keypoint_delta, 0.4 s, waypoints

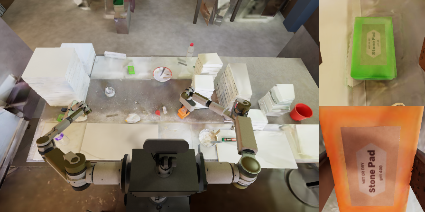R 254 1298 753, -1 100 1, 62 1 -78, 57. L -743 1286 681, -70 71 6, 9 1 100, 84. Camera 1368, 2 85 52, 100 -3 0

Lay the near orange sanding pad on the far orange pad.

R499516499526500468476499531 L502500500502501501501501502
